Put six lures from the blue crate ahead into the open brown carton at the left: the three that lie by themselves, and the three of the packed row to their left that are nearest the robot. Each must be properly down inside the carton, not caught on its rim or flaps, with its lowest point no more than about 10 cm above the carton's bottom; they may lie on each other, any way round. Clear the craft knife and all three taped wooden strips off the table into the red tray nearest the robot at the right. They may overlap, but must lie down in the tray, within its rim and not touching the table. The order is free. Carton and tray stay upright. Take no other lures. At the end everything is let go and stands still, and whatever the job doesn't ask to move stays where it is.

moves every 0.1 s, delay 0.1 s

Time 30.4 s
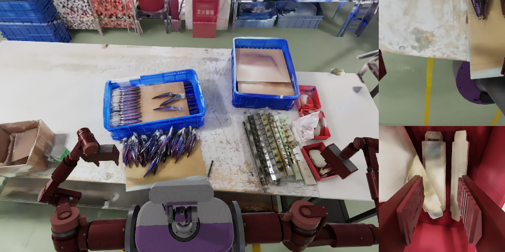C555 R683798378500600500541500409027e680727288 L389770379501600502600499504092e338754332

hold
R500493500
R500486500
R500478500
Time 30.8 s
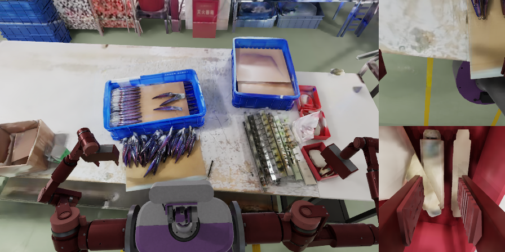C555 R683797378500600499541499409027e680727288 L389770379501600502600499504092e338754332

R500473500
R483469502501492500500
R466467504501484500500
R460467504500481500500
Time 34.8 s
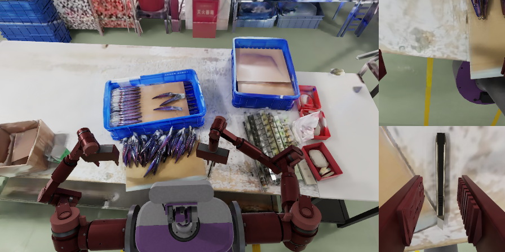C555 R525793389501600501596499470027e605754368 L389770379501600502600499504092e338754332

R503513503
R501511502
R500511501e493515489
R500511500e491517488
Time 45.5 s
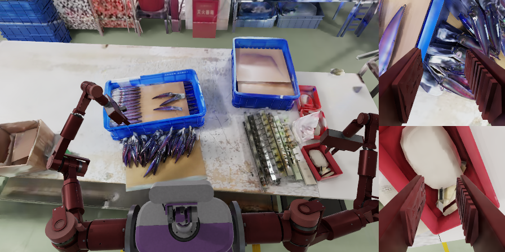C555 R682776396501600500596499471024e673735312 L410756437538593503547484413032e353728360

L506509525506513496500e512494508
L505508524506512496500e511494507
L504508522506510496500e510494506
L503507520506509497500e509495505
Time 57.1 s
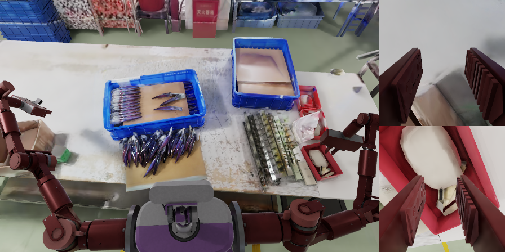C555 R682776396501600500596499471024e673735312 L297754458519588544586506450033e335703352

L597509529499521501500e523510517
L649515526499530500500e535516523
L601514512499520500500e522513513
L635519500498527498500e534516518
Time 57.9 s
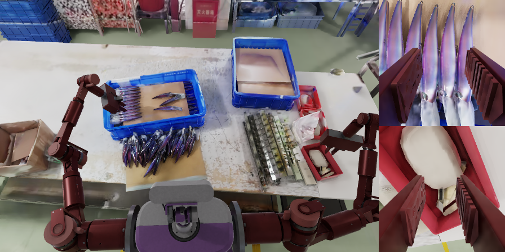C555 R682776396501600500596499471024e673735312 L401766468545588516530502404033e360714367

L542505487499508499500e512505504
L505501498
hold
hold
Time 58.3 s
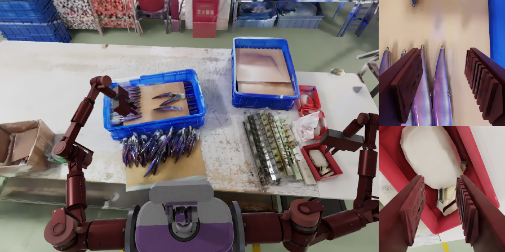C555 R682776396501600500596499471024e673735312 L415768464547588510520501402033e364716369

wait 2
L500506499
L501511498500501500500
L500513498
L500513498500501500500
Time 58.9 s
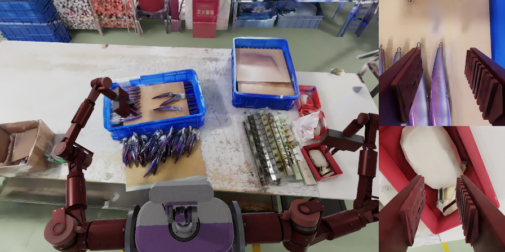C555 R682776396501600500596499471024e673735312 L415771464547588510519500402033e364717369

L500512498
L501512498500502500500
L501512499
L500512500
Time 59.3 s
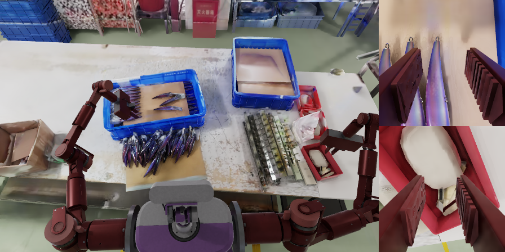C555 R682776396501600500596499471024e673735312 L415776463547588509517500401033e364720368

L500512500
L500512500
L500509500
L500507500
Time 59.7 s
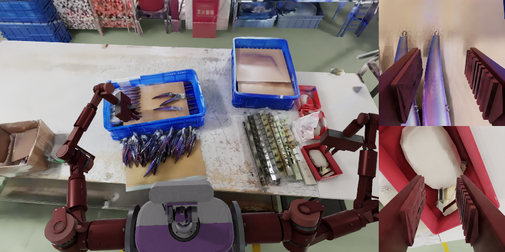C555 R682776396501600500596499471024e673735312 L415781463548587509517500401033e364722368

L500506500
L500507500
L501504500500500500468
L500501500500500500468
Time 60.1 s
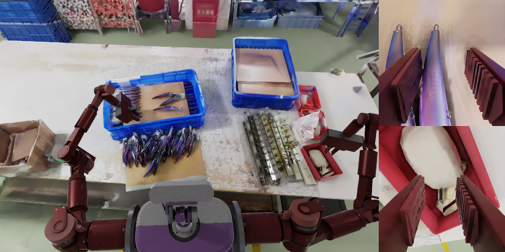C555 R682776396501600500596499471024e673735312 L415783463548587509517500401024e364723367

L500500500500500500486
L500500500500500500486
L500500500500500500486
L500493500
L500486500
L500479498
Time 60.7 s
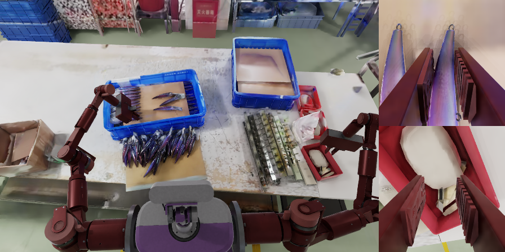C555 R682776396501600500596499471024e673735312 L415783463548587509517500401015e364723368

L500474496
L500462498
L500452500
L500469501
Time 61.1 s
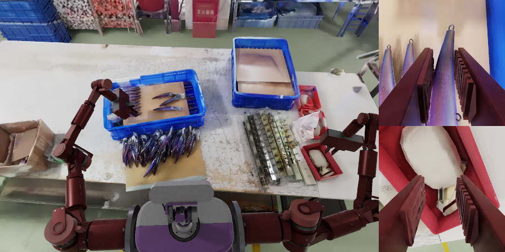C555 R682776396501600500596499471024e673735312 L415770462547588508517500402015e363718368

L501490501
hold
hold
L482498506500495501490e493499497
L431493519500481502490e475497490
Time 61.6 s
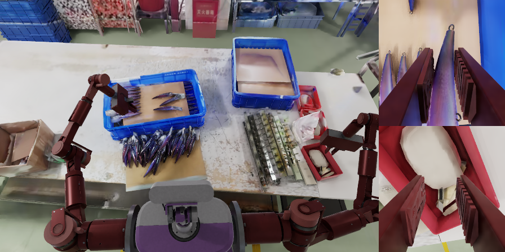C555 R682776396501600500596499471024e673735312 L414764463547588509518501402015e360714367

L367487528501465503490e453494479
L310480522501451503490e438491467
L377486508501469501490e461494478
L363485490502466501490e459495471
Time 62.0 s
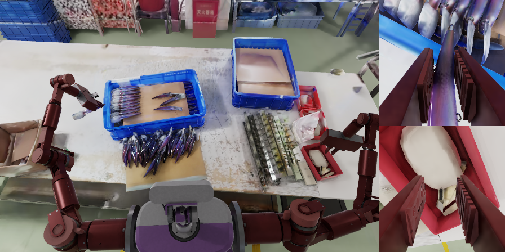C555 R682776396501600500596499471024e673735312 L364759469535589529561502421015e346712360

L299480465501448500490e444492454
L362489468500466500490e463494468
L376490453501469499490e468496466
L343488426502457498490e461496453
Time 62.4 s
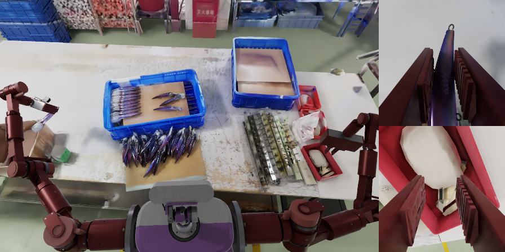C555 R682776396501600500596499471024e673735312 L297753455512589545595503469015e328710344

L399493446501473499490e474499468
L433496456501482499490e484499477
L441496459501482499490e486499479
L466499474500490500490e491500486
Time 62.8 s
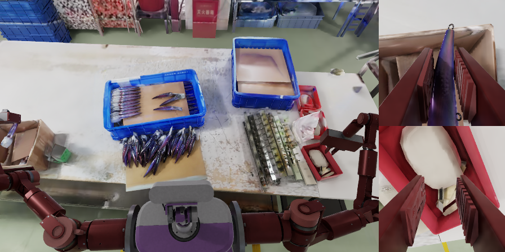C555 R682776396501600500596499471024e673735312 L255750430494588547599501510015e318709331

L496500496
L500499500
hold
hold
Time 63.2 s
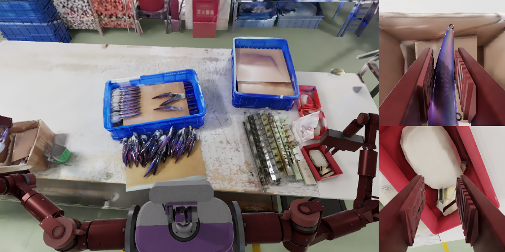C555 R682776396501600500596499471024e673735312 L250750426492588547599501515015e317709328

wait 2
L500512503e501506501
L500544508501501500490e502521500
L501579508e504537498
L501597500e505544495
L500593492e506541492
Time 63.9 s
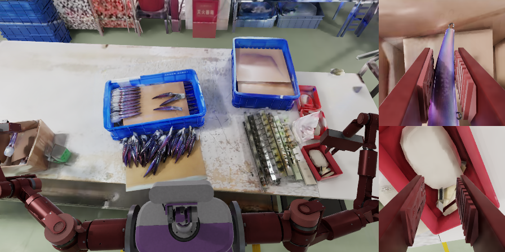C555 R682776396501600500596499471024e673735312 L250771430492587549599501514015e318718327

L499563490498499500490e504527494
L501528494e502511498
L501506499
hold
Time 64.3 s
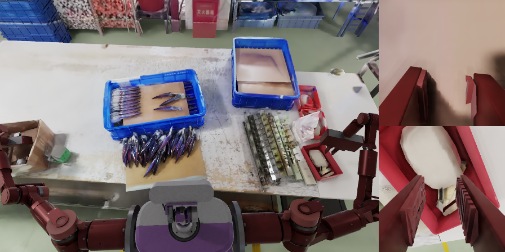C555 R682776396501600500596499471024e673735312 L250794426492588547599501515015e319729325

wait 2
L500502500
L500505500
L500507500
L500507500501500499490
L500504500501500500516
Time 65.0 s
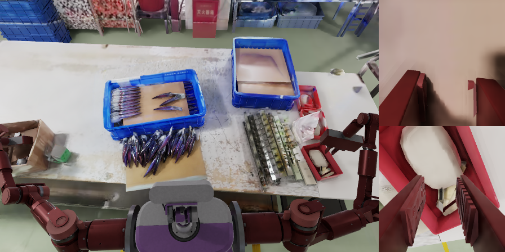C555 R682776396501600500596499471024e673735312 L250795427492588548599501515015e319729326

L500502500500500500516
L500501500500500500507
hold
hold
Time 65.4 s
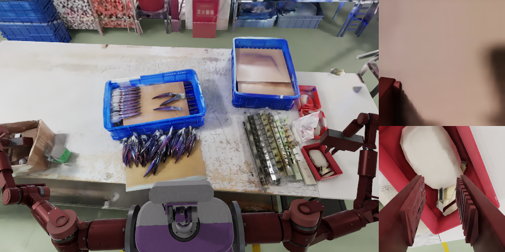C555 R682776396501600500596499471024e673735312 L250796427492587548599501515031e320730325

hold
L500493500
L500486500
L499475499
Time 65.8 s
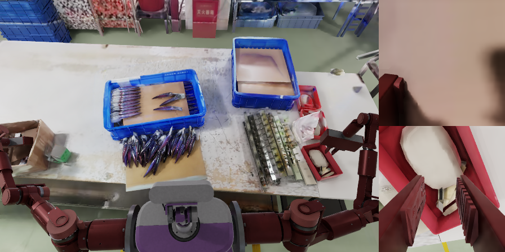C555 R682776396501600500596499471024e673735312 L250795427492587548599500515031e319729325

L499464499
L499461500
L499460500
L499460500
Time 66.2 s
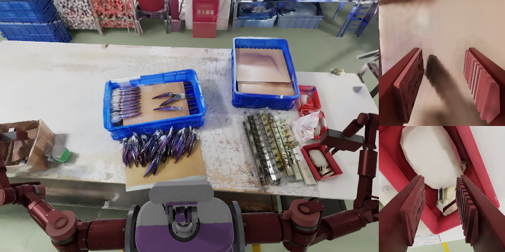C555 R682776396501600500596499471024e673735312 L250780427493587548599500515031e317725324

L499460500
L511458503500508500500
L522456506500516500500
L526454507501518500500
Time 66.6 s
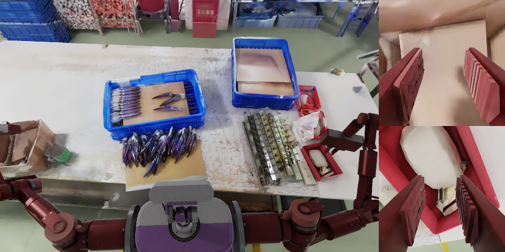C555 R682776396501600500596499471024e673735312 L253763427496588548600500507031e317717327

L526454507501518500500
L515473505500510500500
L504491503
hold
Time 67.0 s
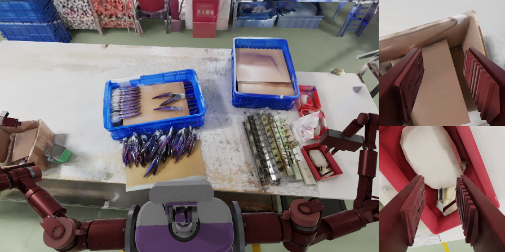C555 R682776396501600500596499471024e673735312 L262749430506587549599501487031e320709333

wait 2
L515501511500504500500e504500506
L556503540500515501500e516499522
L610508571500528502500e533499540
L660514584500538502500e549500552
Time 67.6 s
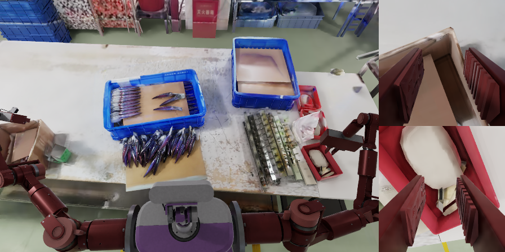C555 R682776396501600500596499471024e673735312 L277750442512588547596501472031e324709339

L604510548500524501500e532501531
L622515539500526501500e540502532
L685525541499540501500e563503544
L635517525499528500500e549501532
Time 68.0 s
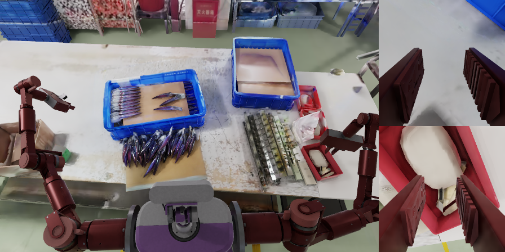C555 R682776396501600500596499471024e673735312 L336757468530588536572504431031e341709356

L621517507499525499500e547502524
L656525497499533498500e561503527
L610516495499522498500e543502518
L574512489499515499500e531501510
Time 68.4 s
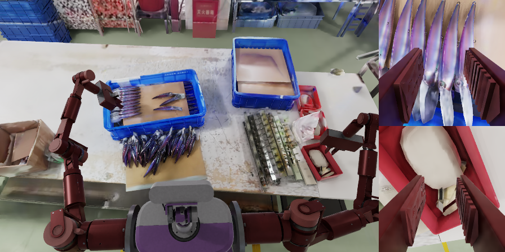C555 R682776396501600500596499471024e673735312 L395765474545587519537502407031e363710369

L563511488499514500500e526501508
L538506493500508500500e517501505
L506501499
hold
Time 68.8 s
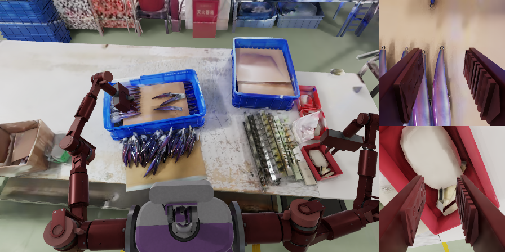C555 R682776396501600500596499471024e673735312 L414768471547588512523501403031e371710372

hold
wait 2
L500506500
L500511500
L500513499
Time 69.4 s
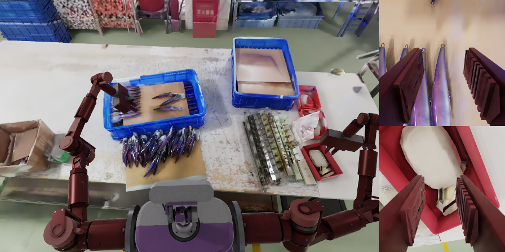C555 R682776396501600500596499471024e673735312 L414770471547588512524501403031e371711372

L501513499499501500500
L501513499e505505501
L502513499
L501513499
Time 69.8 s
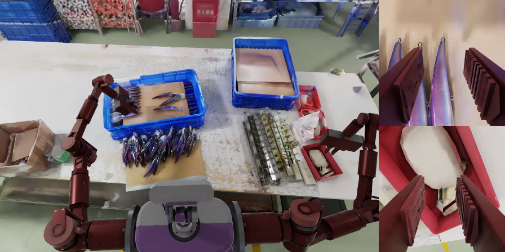C555 R682776396501600500596499471024e673735312 L414775471547588511523500403031e372714372

L501512500
L500512500
L500512499
L500510499
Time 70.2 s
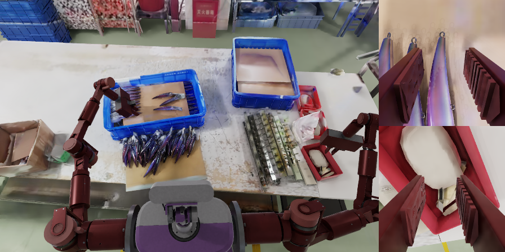C555 R682776396501600500596499471024e673735312 L414779471547588511523500403031e373716372

L500507500
L501506500
L501506500
L500504500500500500470
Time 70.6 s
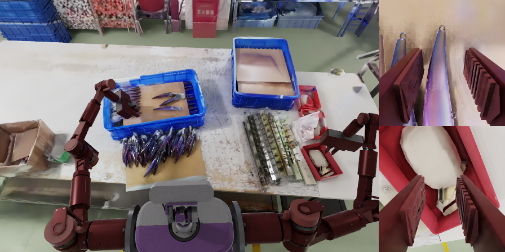C555 R682776396501600500596499471024e673735312 L414783470547588511523500403031e373717372

L500501500500500500470
L500500499500500500486
L500500499500500500486
L500500500500500500486
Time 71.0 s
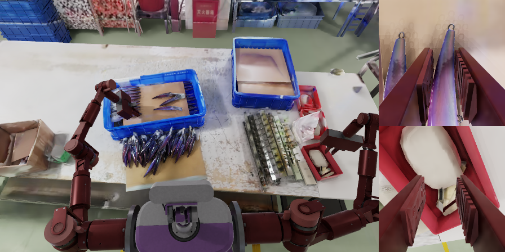C555 R682776396501600500596499471024e673735312 L414784470547588511523500403015e373718372

L500493500
L500486500
L500480498
L501475496
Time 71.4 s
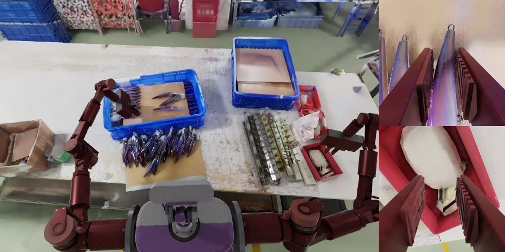C555 R682776396501600500596499471024e673735312 L414781470547588511523500403015e372716372

L500463498
L499452500
L500469501
L500492501
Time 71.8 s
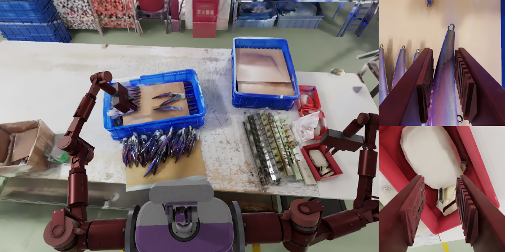C555 R682776396501600500596499471024e673735312 L414765470546588511523500403015e370710372

hold
hold
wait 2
L488499503500497500490e494500498
L452496510500488501490e480500494
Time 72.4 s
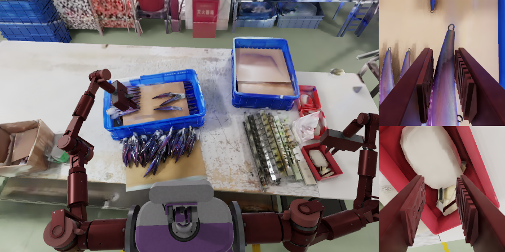C555 R682776396501600500596499471024e673735312 L414764470547588512524501403015e368709371

L403491517500476502490e461499486
L361487515500466502490e447499478
L328484503500458502490e436499468
L393490497501475501490e460500478
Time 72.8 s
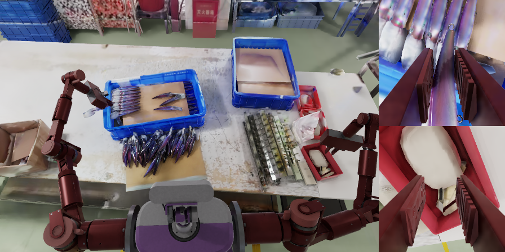C555 R682776396501600500596499471024e673735312 L378761473539589524553500415015e356709366

L384489485501473501490e460500473
L332484465501458500490e446499459
L384490470501472500490e463500470
L394491459501474500490e467500468
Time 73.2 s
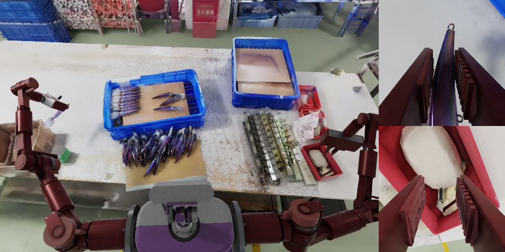C555 R682776396501600500596499471024e673735312 L311755462518589542591502458015e333708350

L360487436501462499490e460499456
L406493453500476500490e474499470
L427494455501481500490e480500474
L420493446502477499490e478502468
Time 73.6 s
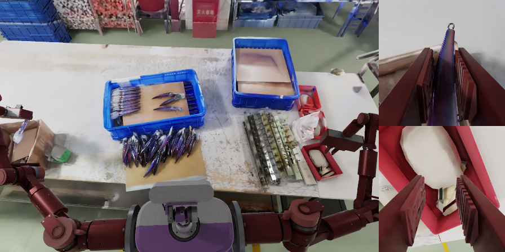C555 R682776396501600500596499471024e673735312 L269751441501588547600501496015e322708336

L435496453501482500490e483501474
L478498483500494500490e495500492
L496499497
hold
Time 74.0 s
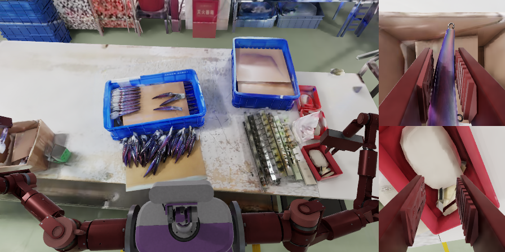C555 R682776396501600500596499471024e673735312 L250750427492588547599500515015e317709328

hold
hold
hold
L500513502e499507498
L501544506e500520497
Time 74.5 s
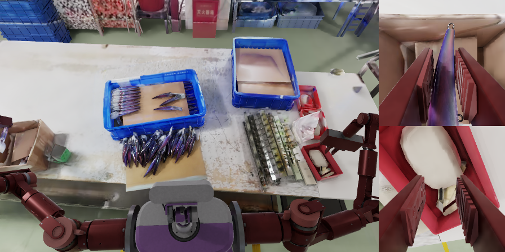C555 R682776396501600500596499471024e673735312 L250750427492588547599501515015e317710329

L501576506e501533494
L501595500e502540491
L499588493e503536490
L499560492e502524492
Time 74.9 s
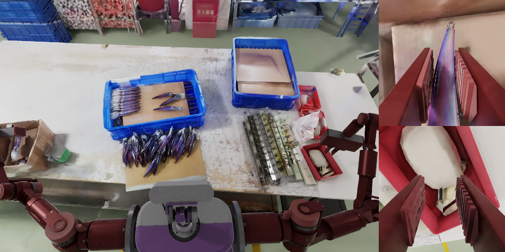C555 R682776396501600500596499471024e673735312 L250781428492588547599501515015e318721326

L500526495e500511495
L500505498
hold
hold
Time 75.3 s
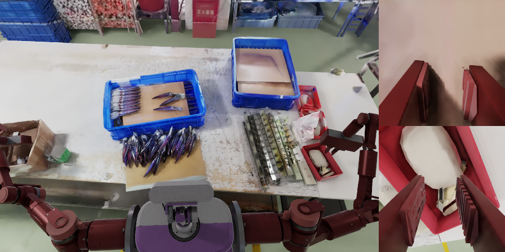C555 R682776396501600500596499471024e673735312 L250792426492588547599501515015e318726325

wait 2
L500503500
L500506500
L500507500
L500507500501499499490
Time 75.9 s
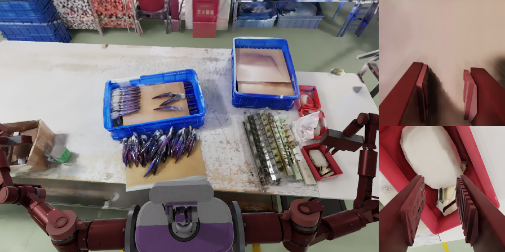C555 R682776396501600500596499471024e673735312 L250793427492588547599501515015e318726325

L500504500501499499521
L501502500500500500521
L501501499499500500510
hold
